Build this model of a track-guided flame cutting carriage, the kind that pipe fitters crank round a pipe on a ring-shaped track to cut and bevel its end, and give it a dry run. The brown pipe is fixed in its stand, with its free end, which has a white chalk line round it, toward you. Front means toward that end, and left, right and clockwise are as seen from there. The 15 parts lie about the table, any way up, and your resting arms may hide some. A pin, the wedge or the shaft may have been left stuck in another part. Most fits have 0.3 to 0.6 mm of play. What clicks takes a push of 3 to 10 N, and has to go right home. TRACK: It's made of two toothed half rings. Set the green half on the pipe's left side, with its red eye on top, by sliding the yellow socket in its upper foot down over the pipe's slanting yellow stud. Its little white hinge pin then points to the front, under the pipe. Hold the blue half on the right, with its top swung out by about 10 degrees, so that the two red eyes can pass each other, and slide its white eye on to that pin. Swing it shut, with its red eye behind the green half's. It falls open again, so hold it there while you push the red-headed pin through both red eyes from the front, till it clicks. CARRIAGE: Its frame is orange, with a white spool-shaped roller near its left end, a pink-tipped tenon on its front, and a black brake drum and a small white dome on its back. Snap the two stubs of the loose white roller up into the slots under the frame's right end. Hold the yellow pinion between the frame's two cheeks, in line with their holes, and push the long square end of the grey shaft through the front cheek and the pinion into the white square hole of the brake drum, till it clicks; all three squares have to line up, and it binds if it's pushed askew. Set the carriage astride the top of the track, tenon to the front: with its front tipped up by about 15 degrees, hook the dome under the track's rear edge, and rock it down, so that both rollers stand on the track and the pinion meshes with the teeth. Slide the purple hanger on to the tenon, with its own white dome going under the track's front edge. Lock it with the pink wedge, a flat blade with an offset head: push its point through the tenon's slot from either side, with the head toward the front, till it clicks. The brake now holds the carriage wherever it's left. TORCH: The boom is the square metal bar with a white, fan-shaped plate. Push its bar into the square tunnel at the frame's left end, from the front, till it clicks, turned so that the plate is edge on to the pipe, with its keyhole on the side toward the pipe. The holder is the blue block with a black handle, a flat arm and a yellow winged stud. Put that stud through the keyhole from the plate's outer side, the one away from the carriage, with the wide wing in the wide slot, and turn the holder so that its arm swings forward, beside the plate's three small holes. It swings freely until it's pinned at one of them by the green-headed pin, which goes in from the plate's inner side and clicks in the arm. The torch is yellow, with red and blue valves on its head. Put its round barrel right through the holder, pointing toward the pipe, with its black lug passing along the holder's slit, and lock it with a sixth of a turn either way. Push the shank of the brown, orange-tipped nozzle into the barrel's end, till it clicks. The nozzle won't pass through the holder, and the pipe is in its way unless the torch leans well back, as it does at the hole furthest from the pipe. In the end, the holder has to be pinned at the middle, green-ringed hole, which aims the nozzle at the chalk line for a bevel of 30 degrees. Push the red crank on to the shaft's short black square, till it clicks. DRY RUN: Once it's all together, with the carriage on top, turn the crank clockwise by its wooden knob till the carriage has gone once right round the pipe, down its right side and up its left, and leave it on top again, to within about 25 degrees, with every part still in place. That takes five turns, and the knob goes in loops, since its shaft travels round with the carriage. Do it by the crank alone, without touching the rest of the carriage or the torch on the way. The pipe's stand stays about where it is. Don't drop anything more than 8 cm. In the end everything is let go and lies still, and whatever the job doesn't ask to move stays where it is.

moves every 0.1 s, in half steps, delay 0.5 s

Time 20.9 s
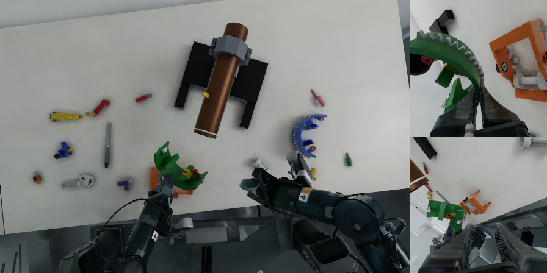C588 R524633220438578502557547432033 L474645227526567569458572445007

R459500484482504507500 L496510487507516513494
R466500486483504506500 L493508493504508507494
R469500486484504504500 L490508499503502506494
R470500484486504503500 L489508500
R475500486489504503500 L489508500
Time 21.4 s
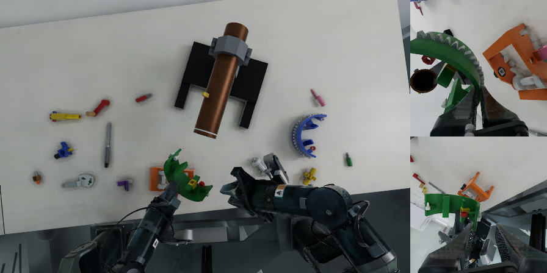C588 R512634216432573489553538424033 L477645222534566567442571460007

R477500489490504504500 L487508501
R479500490490502504500 L487508501
R479500490490502504500 L490506501
R480500489492502503500 L493502501
R486498491493502501500 L497500503
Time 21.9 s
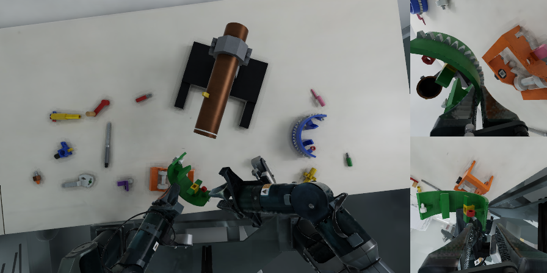C588 R505635213430569482550529419033 L479645221537565566437570467007

R490498496
R492496497
R493496496
R494496497
R494498497
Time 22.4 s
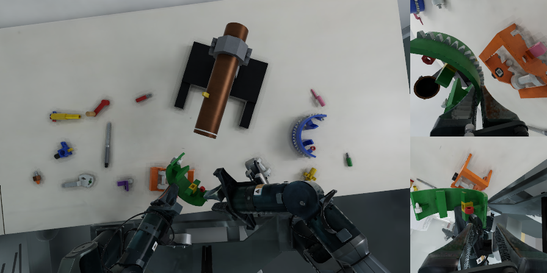C588 R502636211429568478549525417033 L477646221536565567435569467007

R496498499
hold
hold
hold
hold
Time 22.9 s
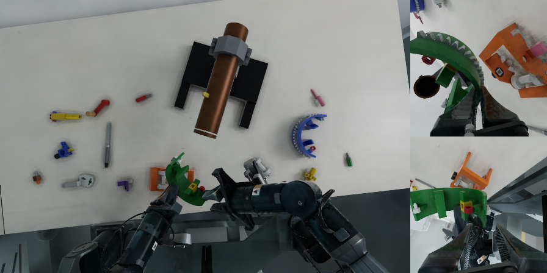C588 R501636211429567478549524416033 L477646221536565567436569467007

R493510496501500499500
R486520491501500496500
R487518493
R490520493
R490518493
R492516494
R493516493
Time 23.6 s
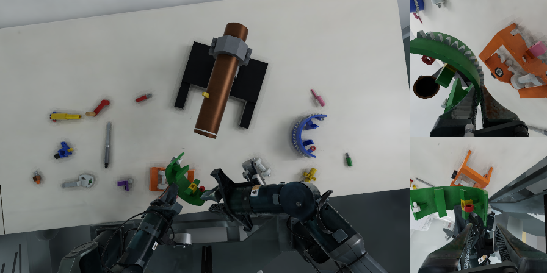C588 R500636210429567478549524416033 L477646221536565567435569467007

R494518492
R494518492
R496516493
R499514493
R499512493
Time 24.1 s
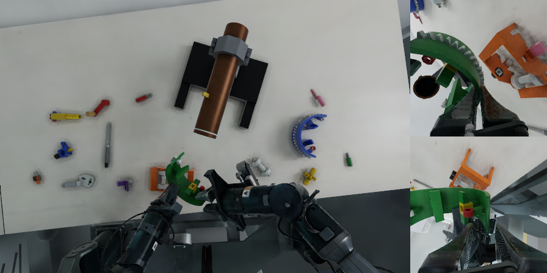C588 R496638210430568479548524416033 L477646221536565567435569467007

R499512493
R503512494
R504510496
R506508494
R506506494
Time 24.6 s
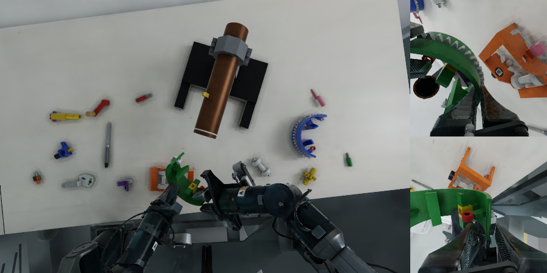C588 R494640209430568479548523415033 L477646221536565567435569467007

R506506494501498499467
R506508494501498499467
R504506496501498499483
R503502497500500500495
R503502497499500499495
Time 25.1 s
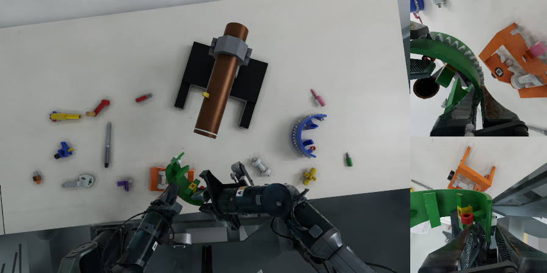C588 R494641209430568479548524415033 L477646221536565567435569467007

R503502497499500499495
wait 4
L501500499500502500514
L500500500500502500514
L500500500500500500510
R496494504
R494492506
R494492506
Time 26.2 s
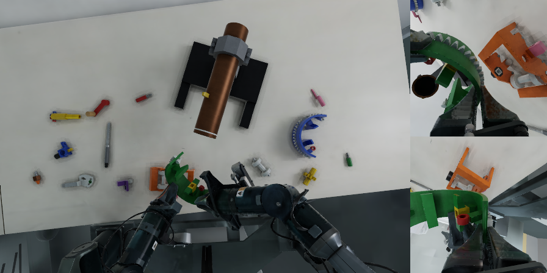C588 R494642209430568479549524416006 L477646221535565567436569466008

R494492506 L493488487
R493492504 L487478476
R494494503 L482470467
R497496500 L476470467
L482480479
L487492490
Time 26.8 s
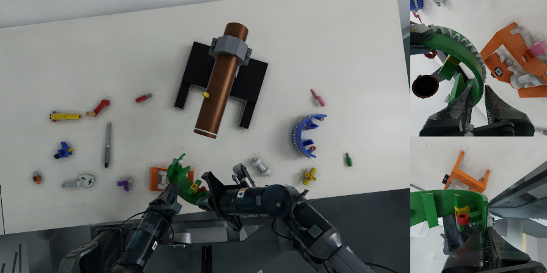C588 R495643208431569478549521415006 L477646221535565567436569466019

L493498496
L496500499
hold
hold
R513472504500498503495
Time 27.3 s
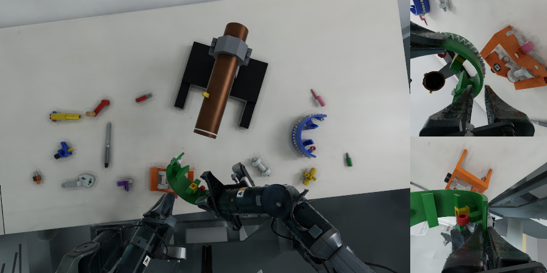C588 R495642208431569478549523416006 L475641215537565567436570468019

R525446506
R528442506497500503495
R523434500500502500495
R513428496503502497495
R507432493504502496495
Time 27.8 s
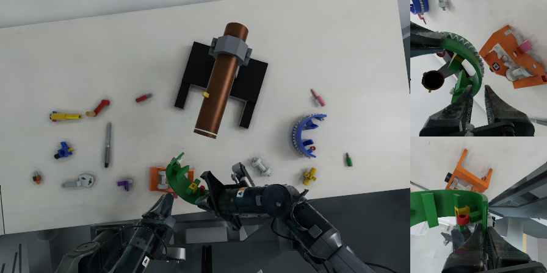C588 R495642208430569478549523416006 L474641215536565567436569467019

R490446518513502499495
R474460542518502501495
R476476541516502501495
R486478554521504501495
R494476568527506501495
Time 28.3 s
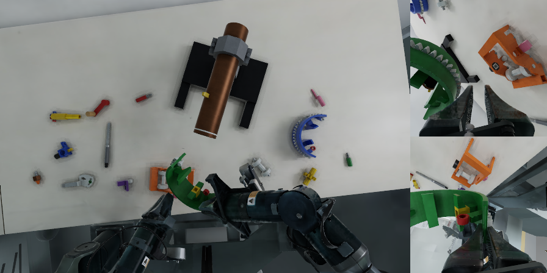C588 R497628209429567479549525416006 L474641215535565567436569467019

R498472575533506501495
R501468586537506503495
R507468592538508501495
R507470586535508501495
R511468588538508501495
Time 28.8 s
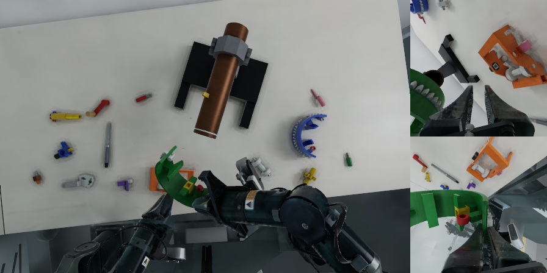C588 R494620215428568484549534420006 L474641215535565567436569467019

R514464591540508500495
R514466585538508499495
R515464586540510497495
R518462589541510496495
R518464583537510497495
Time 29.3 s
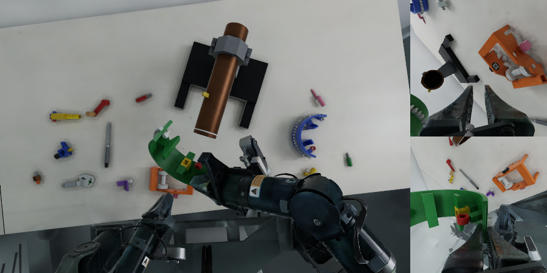C588 R494613229426567501547552429006 L474641215535565567436569467019

R523460585538510496495
R525456588541512496495
R525460582538512496495
R527456583540512494495
R530452586541512493495
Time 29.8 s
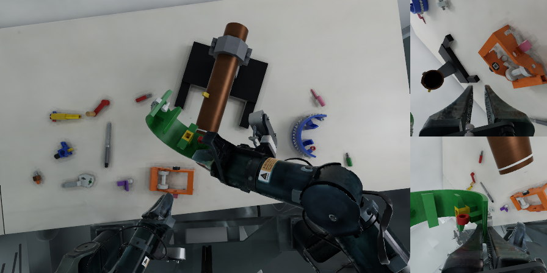C588 R496605244427565518546568442006 L474641215535565567436569467019

R528456576538512493495
R532452578541512493495
R535448581542512492495
R531454574538512493495
R535450575541514490495
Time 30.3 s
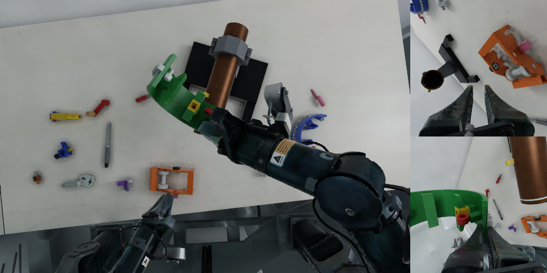C588 R499599256429562533546577456006 L474641215535565567436569467019

R538444578542514489495
R534450568538512490495
R537444568541514490495
R540440571544514487495
R535448561537512489495
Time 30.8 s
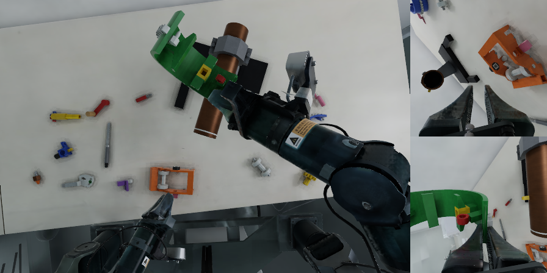C588 R504590270434555551549583474006 L474641215535565567436569467019

R540442562541514487495
R542436565545514486495
R534446554537512489495
R537442554541514487495
R538436555544514484495
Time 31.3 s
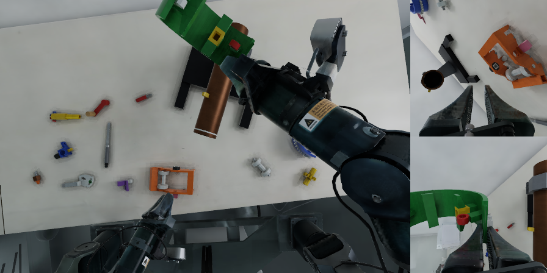C588 R509582281441547566555583491006 L474641215535565567436569467019

R542426559551514480495
R545420559554514477495
R541420555554514477495
R538422550555514476495
R532424544554512475495
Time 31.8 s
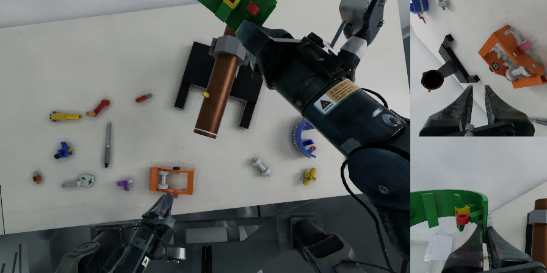C588 R514575289447538576562578503006 L474641215535565567436569467019

R528430537550510476495
R523440528540508483495
R518446521535508484495
R516448518535508484495
R514450517534506486495
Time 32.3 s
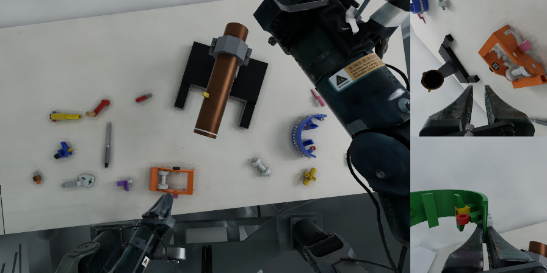C588 R520563301458520588575562522006 L474641215535565567436569467019

R511454511530504490495
R510456510530504490495
R508456508530504490495
R508456508530504490495
R507456510530504487495
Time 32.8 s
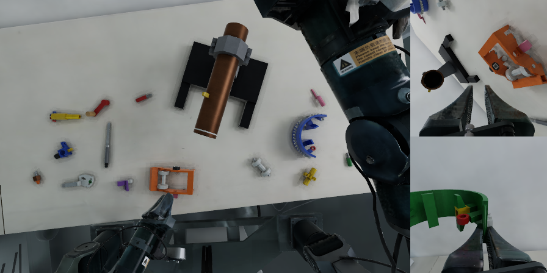C588 R523557306463507592584544531006 L474641215535565567436569467019

R508462506525504492495
R508466503518502496495
R508470500514502500495
R508474500511502503495
R508474500511502503495
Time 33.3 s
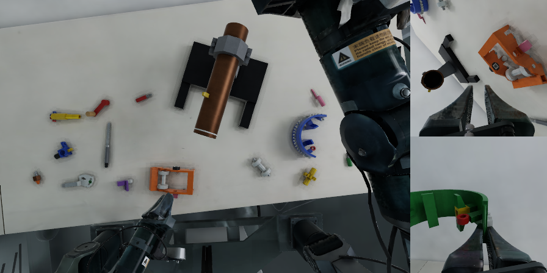C588 R523553308463499593588532535006 L474641215535565567436569467019

R508474500510502504495
R508478500507502504495
R506486500506500503495
R503492500
hold
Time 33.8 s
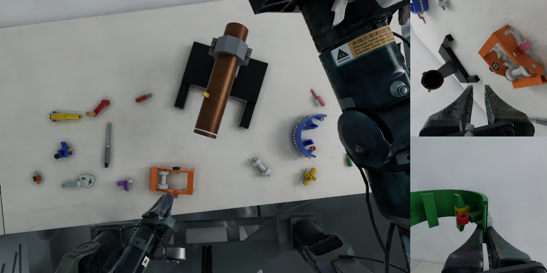C588 R523551309463495593590525536006 L474641215535565567436569467019

hold
hold
hold
R494494503511500489495
R490486504524500479495
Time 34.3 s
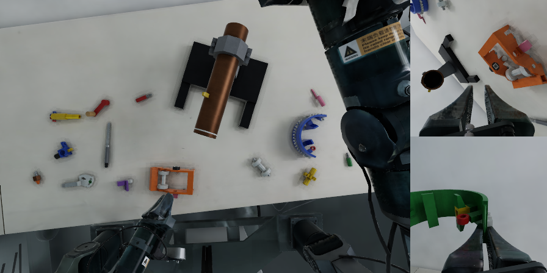C588 R524548309464491593589525537006 L474641215535565567436569467019

R483482506533500470495
R476486504535498465495
R470496501534496463495
R466502500533496462495
R463512497531496463495
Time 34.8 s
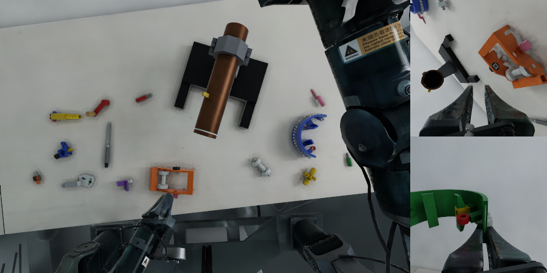C588 R524547309464489593590522537006 L474641215535565567436569467019

R460518497530496462495
R458528494530494459495
R453534493528492458495
R451542490528490458495
R452546489527490459495
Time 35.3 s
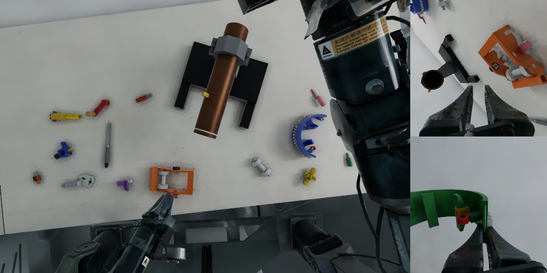C588 R519543309459474587591490540006 L474641215535565567436569467019

R453554487526490460495
R455560486524490459495
R456568484524490459495
R456574484523488458495
R459580482523486458495
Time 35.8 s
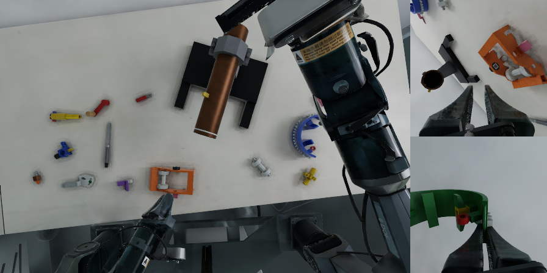C588 R511545308447469579583459539006 L474641215535565567436569467019

R463584480523486458495
R467590479520486458495
R469594477520486458495
R480568486511490472495
R484570484510490473495
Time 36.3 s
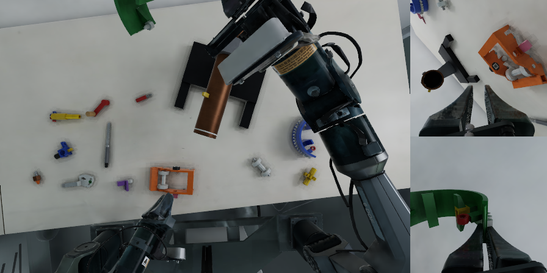C588 R501555304432471568564431534006 L474641215535565567436569467019

R487578482513488470495
R492568483510490476495
R493578482510488473495 L500498517492496503531
R494586480510488470495 L501496535486492506531
R497576483509490475495 L503496534486494508517
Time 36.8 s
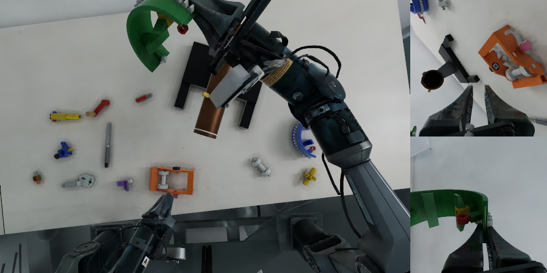C588 R494571298418482555536410526006 L474641215535565567436569467019

R501582482510488473495 L514494545490504504500
R506588477510488470495 L524490558493512501500
R507580479509488475495 L527488555494514497500
R509576480507490476495 L527480558500518494500
R510572482507490479495 L525476565506518492500
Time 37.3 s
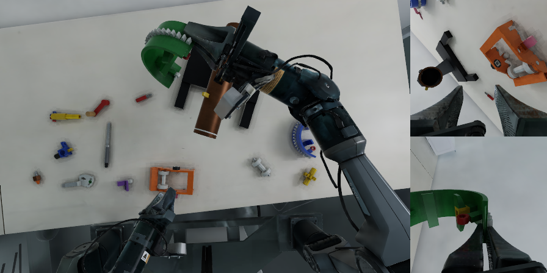C588 R492584293411493545517403518006 L474639219532568566436567462049

R511574480507490479495 L525470574510518490500
R509554486504494484495 L520480548507514493500
R508548489501496487495 L515476550510512493500
R510544490500496489495 L511472559514512492500
R514546489500496489495 L511462574518512490500
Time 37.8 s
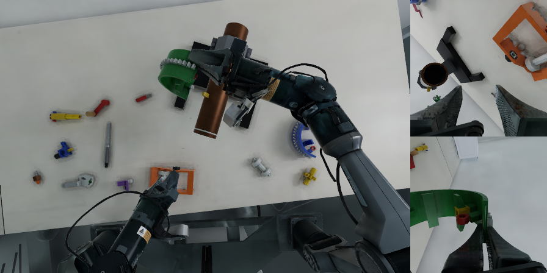C588 R492597289407505536498400509006 L476636230535570562434566463050

R511538492499498490495 L511472551514510492500
R514536494497500494495 L507470552514508492500
R517534494 L501468561517508492500
R520536494 L498460575521508490500
R516530499494502500495 L501470552514508492500
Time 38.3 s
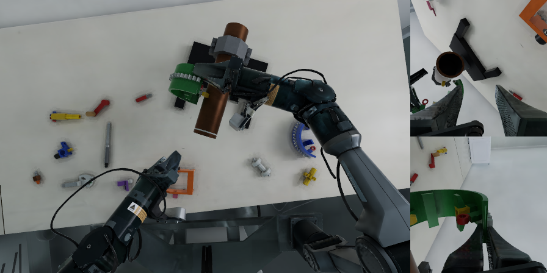C588 R494606285406512530488401503006 L479630243543563564434571475050

R508520500494502500495 L501470552516508493500
R504514501494504500495 L496468561517506492500
R503510500494504500495 L494464568520506489500
R503512500494504500495 L497472551517504492500
R501510501494504500495 L499476544514502492500
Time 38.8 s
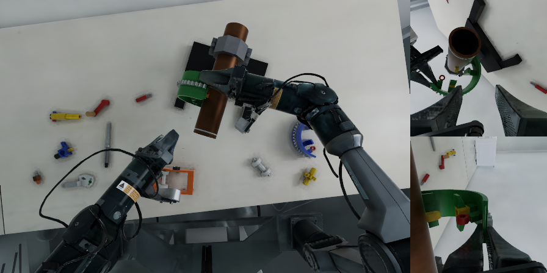C588 R497611283405515529485401501006 L478623256548553570437577486050

R501508501 L497480542511500492500
R503504503 L497482540511502492500
R503504503 L497484537510502493500
R500502503 L499486530510502493500
L499488524507500493500
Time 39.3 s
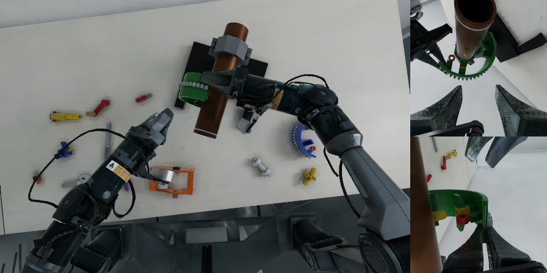C588 R497612283405515529485401502006 L477617267553542574440580497050

L499490521507500493500
L499490521506500494500
L499490521506500494500
L500490520506500494500
L500492514504500493500
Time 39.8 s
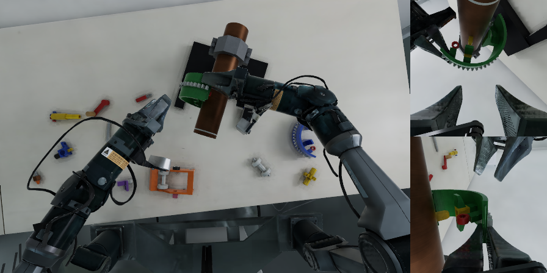C588 R498613284406516530485401504006 L476614274554536576442581503050

L500494508503500494500
L500496506
L500496506
L500496506
L500496506
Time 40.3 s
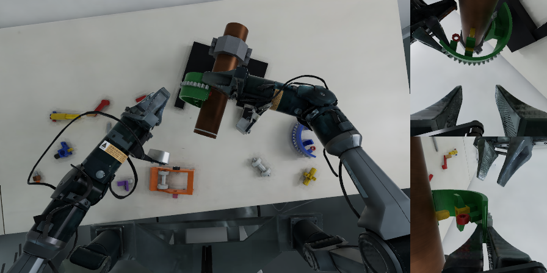C588 R498613284406516530485401504006 L476613277554533577443582505050

L501498504
hold
hold
hold
hold
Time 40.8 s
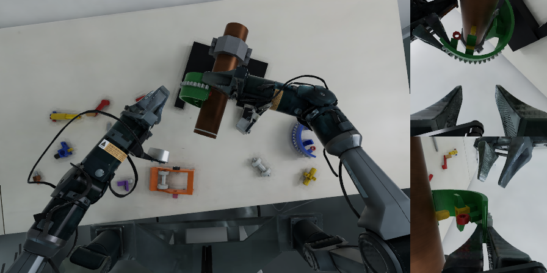C588 R498613284406516530485401504006 L476613278554532578444582506050

R503502497
R504506496501498501495
R507508493
R507508490501496501495
R506506492
R503502494
R503502494
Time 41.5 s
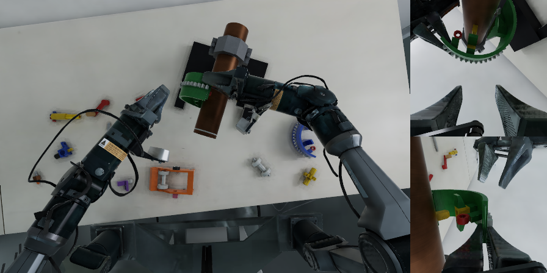C588 R498613284406516530485401504006 L476612278555531578445583506050

R503502497
R503504497
hold
R501504499
R500504500
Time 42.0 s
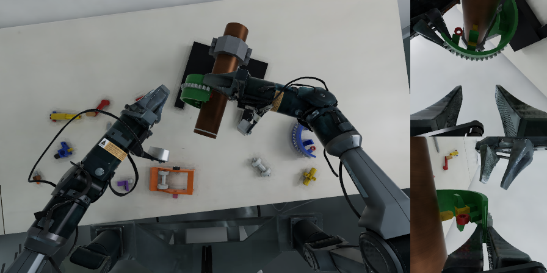C588 R498614283406516529485401504006 L476612278555531578445583506050

hold
hold
hold
hold
hold
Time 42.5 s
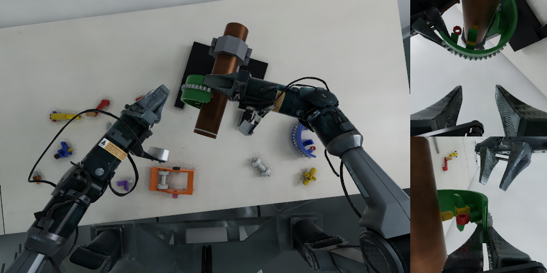C588 R499614282405515528485401503006 L476612278555531578445583506050

R500502500
hold
R503504500
R504504499
R504506499
R504506499
R504506499
R506506497
R506504497
R504504499
R503502500
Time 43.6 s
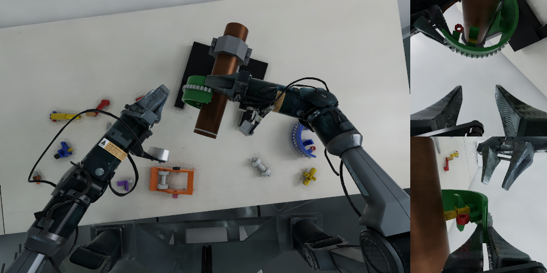C588 R499615282405515528485401504006 L476612278555531578445583506050

hold
hold
hold
R504504499
R506506497
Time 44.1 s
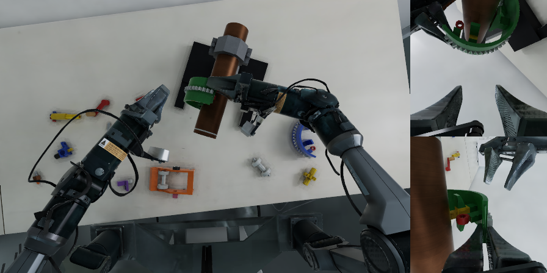C588 R500616282405515528485401504006 L476612278555531578445583506050

R507506499
R507506499
R507506499
R507508499
R504504499
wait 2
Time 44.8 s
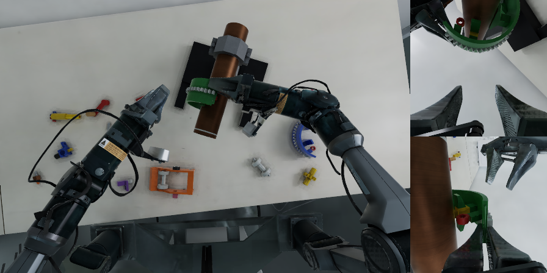C588 R501617282405515528485401503006 L476612278555531578445583506050

hold
R500502500500500500518
R500502500500500500518
R500502500500500500512
R501504501
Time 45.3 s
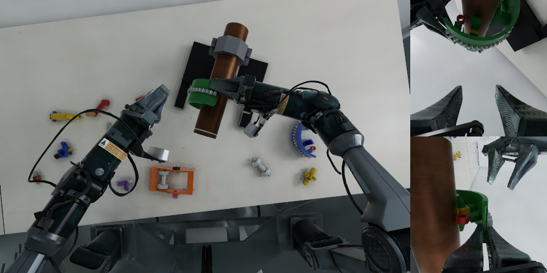C588 R502618281405515528485401503006 L476612278555531578445583506050

R501504501
R501504501
R511502497
R523500494
R528498492
R525494489
R520490486
R511490489
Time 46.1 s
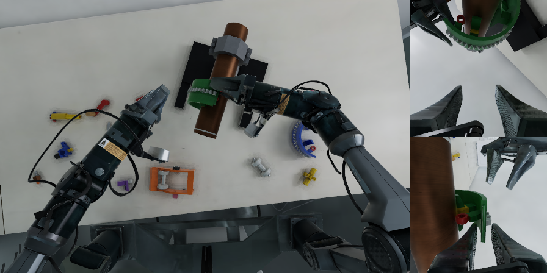C588 R502617281405514528486401503022 L476612278555531578445583506050

R510490490
R513490490
R514490489
R514492489
R510492490
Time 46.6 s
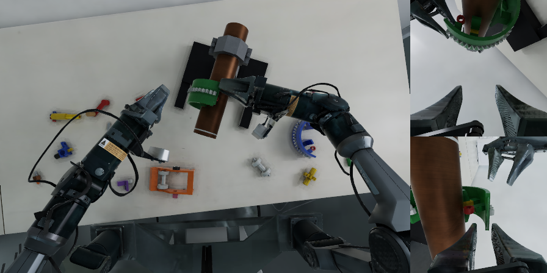C588 R507618281405514529486401505022 L476612278555531578445583506050

R504492493
R501492493
R500494494
R500494494
R500494494
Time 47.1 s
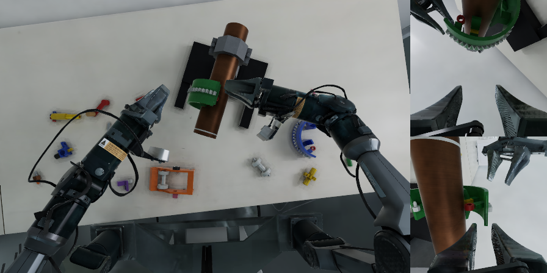C588 R510617280405514529487401505022 L476612278555531578445583506050

R499494496
R500496497
hold
hold
hold
hold
